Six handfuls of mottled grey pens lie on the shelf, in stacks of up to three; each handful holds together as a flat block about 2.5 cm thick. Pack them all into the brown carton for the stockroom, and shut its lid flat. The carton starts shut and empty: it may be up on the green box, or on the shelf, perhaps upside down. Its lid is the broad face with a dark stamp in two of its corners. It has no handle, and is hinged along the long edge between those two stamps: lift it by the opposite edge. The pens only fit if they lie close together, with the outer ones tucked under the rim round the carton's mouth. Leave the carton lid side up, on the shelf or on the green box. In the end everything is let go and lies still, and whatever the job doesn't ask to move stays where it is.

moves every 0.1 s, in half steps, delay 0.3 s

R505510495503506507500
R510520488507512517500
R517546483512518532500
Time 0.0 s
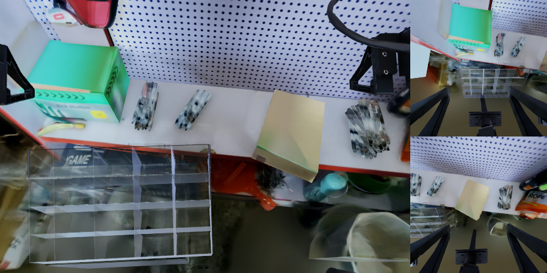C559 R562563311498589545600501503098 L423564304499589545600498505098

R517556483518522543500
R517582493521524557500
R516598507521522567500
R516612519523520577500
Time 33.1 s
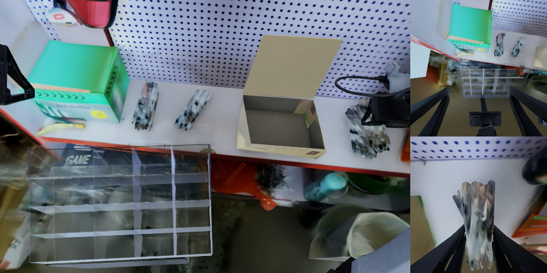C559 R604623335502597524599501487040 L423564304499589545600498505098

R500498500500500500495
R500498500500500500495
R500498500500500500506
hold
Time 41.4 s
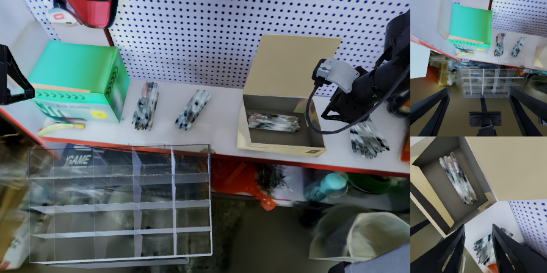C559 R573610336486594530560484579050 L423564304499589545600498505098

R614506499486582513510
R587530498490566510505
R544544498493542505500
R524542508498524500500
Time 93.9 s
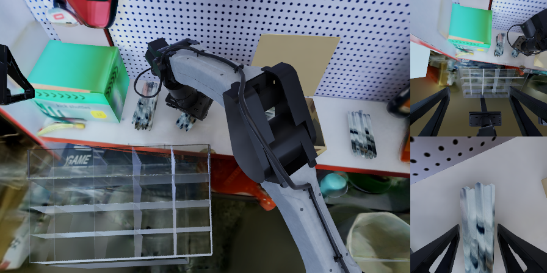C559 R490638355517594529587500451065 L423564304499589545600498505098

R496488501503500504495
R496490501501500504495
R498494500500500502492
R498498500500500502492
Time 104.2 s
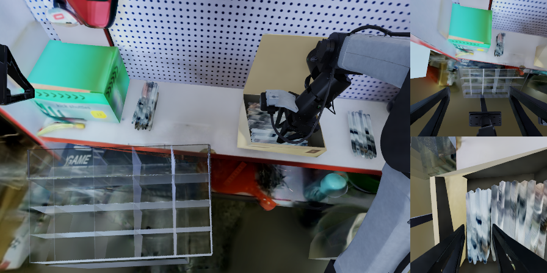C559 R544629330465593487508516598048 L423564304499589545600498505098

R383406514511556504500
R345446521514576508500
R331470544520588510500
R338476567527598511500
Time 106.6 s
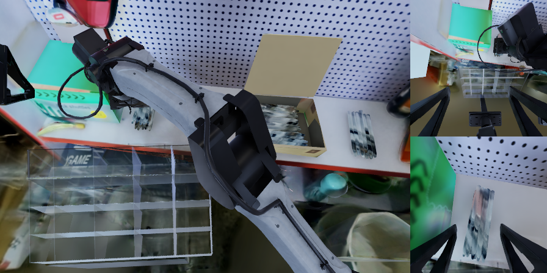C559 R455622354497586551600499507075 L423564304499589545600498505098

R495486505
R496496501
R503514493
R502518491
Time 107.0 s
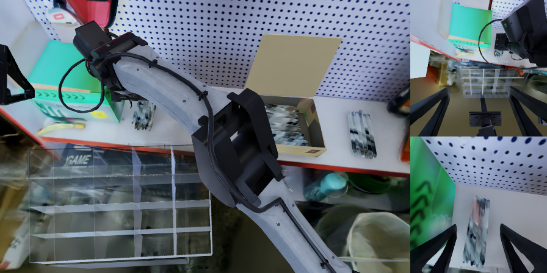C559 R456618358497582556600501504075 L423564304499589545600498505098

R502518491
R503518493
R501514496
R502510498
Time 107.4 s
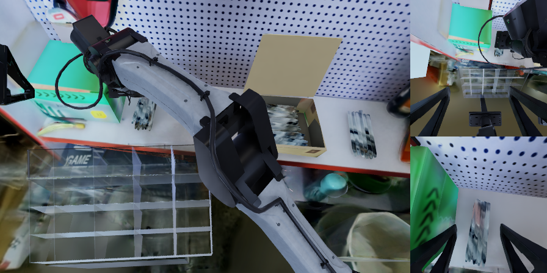C559 R455617358496582557600501504075 L423564304499589545600498505098

R500506498
hold
hold
hold
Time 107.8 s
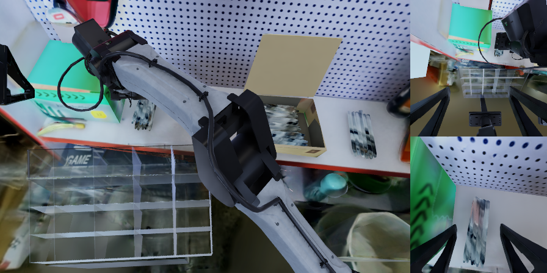C559 R456619357498583556600500504075 L423564304499589545600498505098

R498516498500502502500
R500534498500506502500
R502550498500508502500
R500548502505512503500
R498534509507512505500
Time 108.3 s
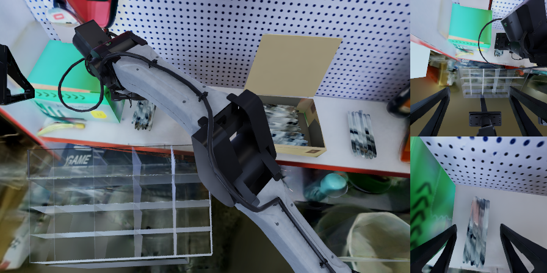C559 R456620357499583555600499504076 L423564304499589545600498505098

R496524511509510506500
R496514509507508505500
R497510505506504501500
R495498507506502501495
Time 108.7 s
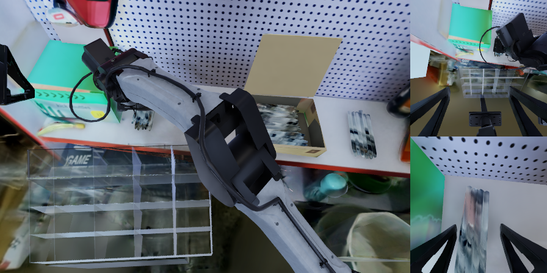C559 R458629356501584554600499499076 L423564304499589545600498505098

R495496505506502501495
R497498505504502501492
R497498505504502501493
R496498503
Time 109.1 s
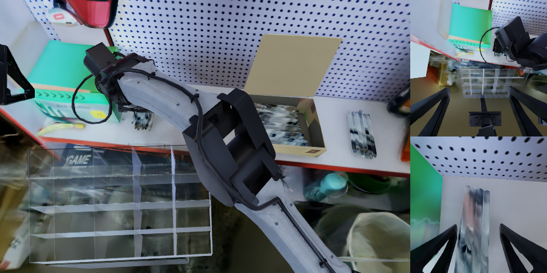C559 R458631357502584555600500497073 L423564304499589545600498505098

hold
hold
R499502496
R499504496
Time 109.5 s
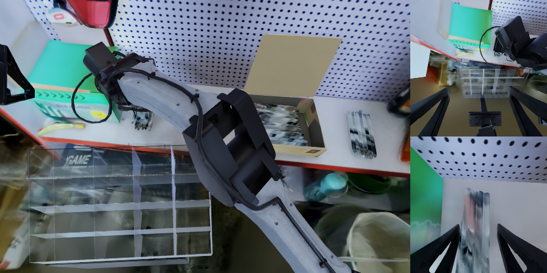C559 R457630358502583556600501496065 L423564304499589545600498505098

R502504498500500498495
R502500498500500500495
R502500500500500500492
R500500500500500500492
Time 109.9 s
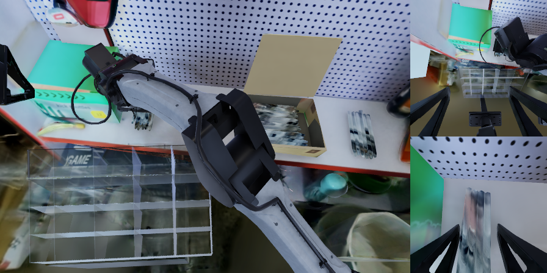C559 R457630357502583556600501496064 L423564304499589545600498505098

R498492502500500500492
R498492502500500500492
R500492502500500500492
R502496500500500500492
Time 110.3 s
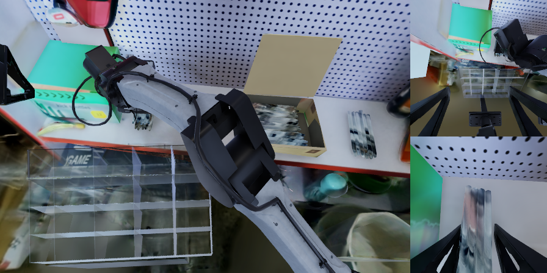C559 R457631357502583556600500496053 L423564304499589545600498505098

R504500499498500500492
R502500500498500500492
R502500500498500500492
R502500500500500500495
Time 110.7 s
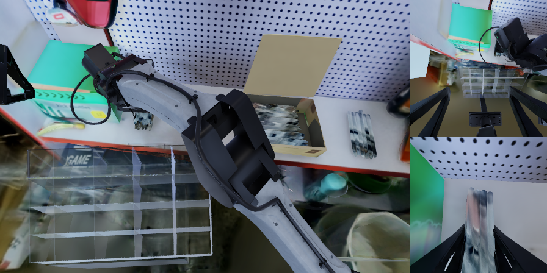C559 R457630357502582557600501496043 L423564304499589545600498505098

R502500500500500500506
hold
hold
hold
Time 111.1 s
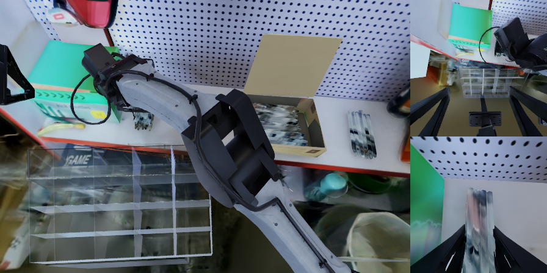C559 R457630357502582557600501496042 L423564304499589545600498505098

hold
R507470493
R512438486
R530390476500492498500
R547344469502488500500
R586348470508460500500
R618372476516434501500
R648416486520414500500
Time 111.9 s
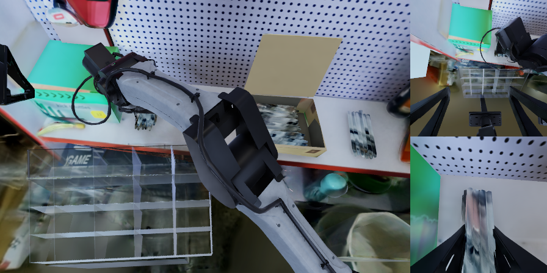C559 R461626353505585553600496498042 L423564304499589545600498505098

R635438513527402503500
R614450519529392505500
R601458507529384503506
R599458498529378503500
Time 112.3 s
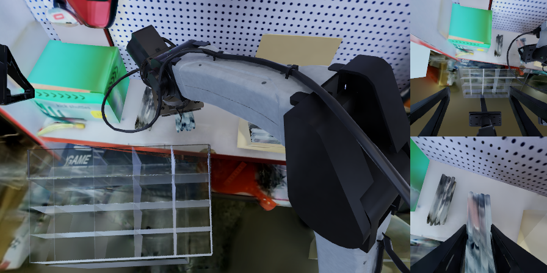C559 R486616345496586550597492522040 L423564304499589545600498505098

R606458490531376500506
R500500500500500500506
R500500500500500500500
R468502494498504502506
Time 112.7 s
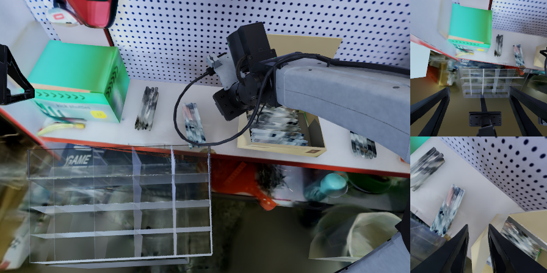C559 R513615345475585547579490560035 L423564304499589545600498505098

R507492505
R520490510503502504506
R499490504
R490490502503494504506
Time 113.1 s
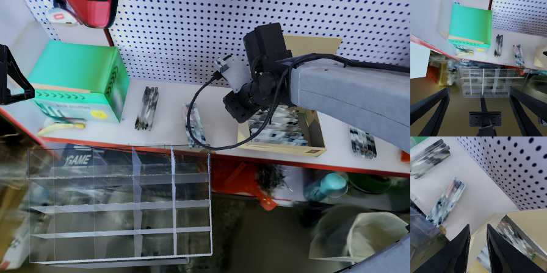C559 R515616344474585545576489565030 L423564304499589545600498505098

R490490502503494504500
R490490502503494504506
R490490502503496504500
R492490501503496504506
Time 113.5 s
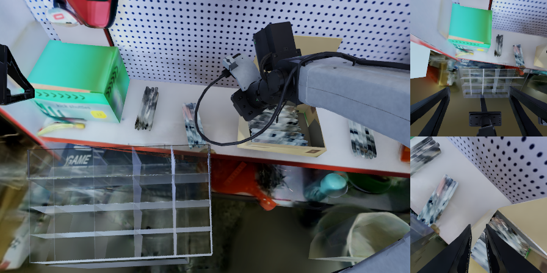C559 R519616345475585546577489563026 L423564304499589545600498505098

R494490503
R496490503502500502506
R497490505
R499492504502500502506
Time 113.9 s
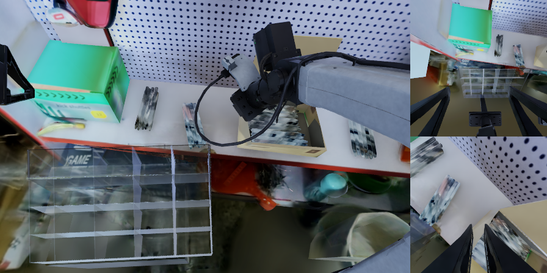C559 R518616344473585545576490564021 L423564304499589545600498505098

R499492504
R499492504502500502506
R499492504
R499492504504502499506
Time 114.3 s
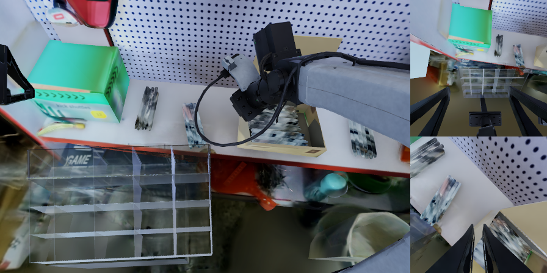C559 R518616344473585545576490565016 L423564304499589545600498505098

R499492504
R501494504502502500506
R501498504
R501500504502500500506
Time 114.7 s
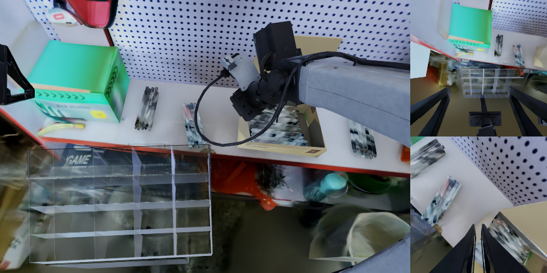C559 R517616344473585546576490565012 L423564304499589545600498505098

hold
R502502502500502498506
R502504500
R502504498498500498506
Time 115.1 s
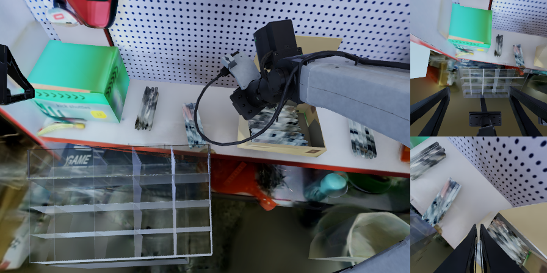C559 R517615345472584546576489564008 L423564304499589545600498505098

R502504498
R500504498498500500506
R500504498
R502504498498500500506
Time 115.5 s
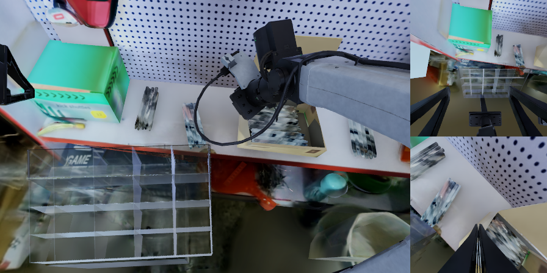C559 R517615345473584547576489564003 L423564304499589545600498505098

R502504498
R500504498
R481504497490512500517
R462502495482524499517
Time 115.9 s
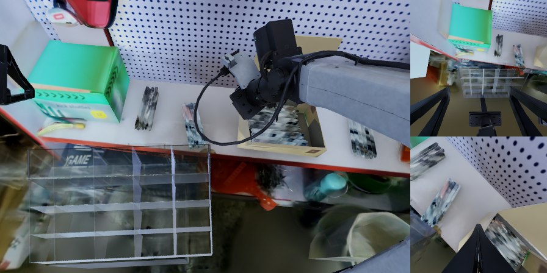C559 R517615345473584547576489564000 L423564304499589545600498505098

R444504494475536499529
R443518488467546498520
R450534481460554495530
R456540480456558494520
R453558478456558494523
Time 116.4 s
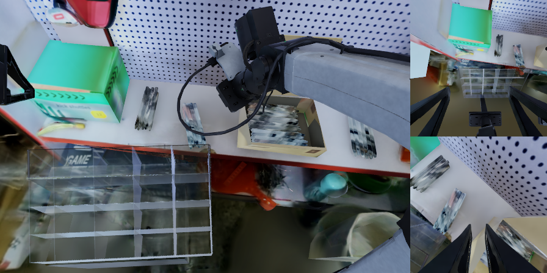C559 R509611346474585546581493559030 L423564304499589545600498505098

R449574477458556494514
R463582474464548491512
R475578476470540491505
R498554480480528492500
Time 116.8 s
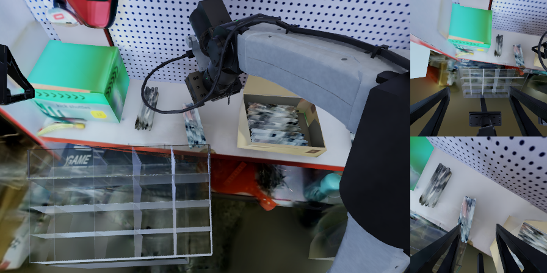C559 R495614347483592535593503537068 L423564304499589545600498505098

R512532488488518492500
R515520493493512493500
R513518495495506493500
R511518496495504493500
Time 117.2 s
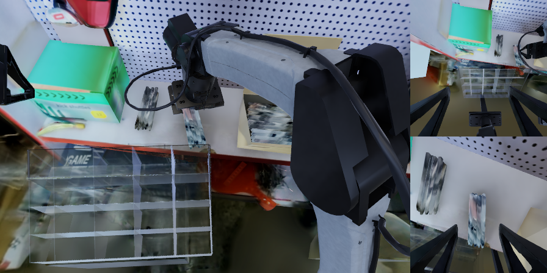C559 R490621344488596526597505524072 L423564304499589545600498505098

R511520496495504493500
R509520496495504493500
R507516497497502494500
R506508497
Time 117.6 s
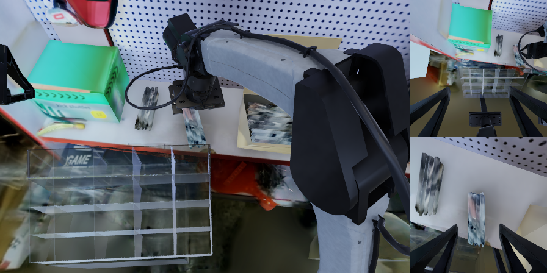C559 R490621344490596526598505522072 L423564304499589545600498505098

hold
hold
hold
R494520489
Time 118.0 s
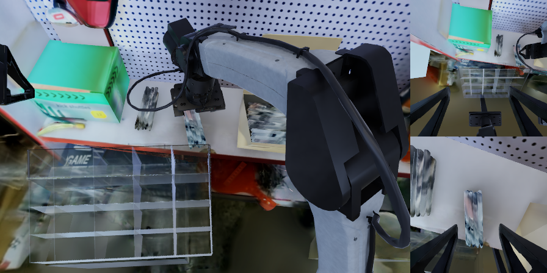C559 R491624344493597524598502520072 L423564304499589545600498505098

R486540482498498498500
R486560482
R486566490
R492566500
R495560505
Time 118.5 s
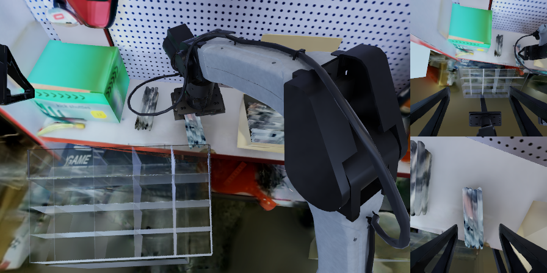C559 R491627342494597523598501520072 L423564304499589545600498505098

R493538507
R493518507
R495508505505500503494
R498508502502500502494
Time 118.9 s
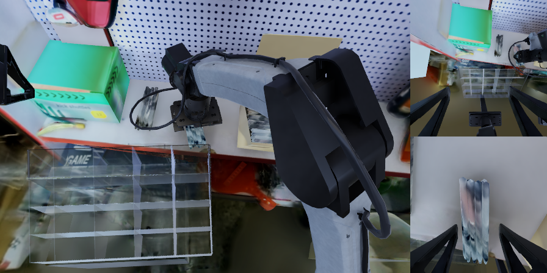C559 R491635340494597522598501521072 L423564304499589545600498505098

R500508500500500502494
R498506500
R500506498
R500504498
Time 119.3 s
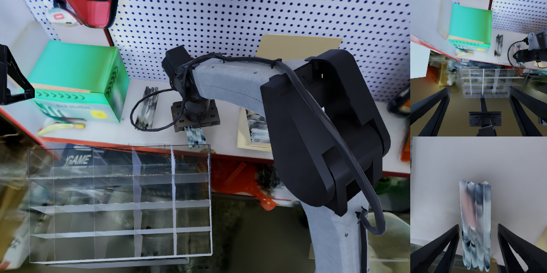C559 R490637341494597523598502521066 L423564304499589545600498505098

hold
hold
R498500500500500500494
R498500500500500500494
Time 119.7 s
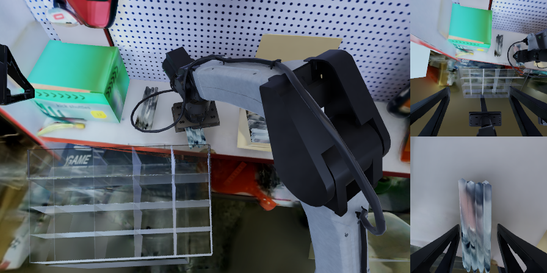C559 R490637341493597523598502521065 L423564304499589545600498505098

R500500500500500500488
R500500500500500500488
R500500500500500500488
R500500500500500500488
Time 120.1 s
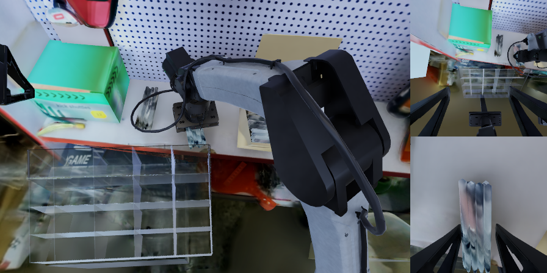C559 R490637341493597523598502521057 L423564304499589545600498505098

R500500500500500500488
R500500498500500500488
R500500498500500500494
R500500500500500500494
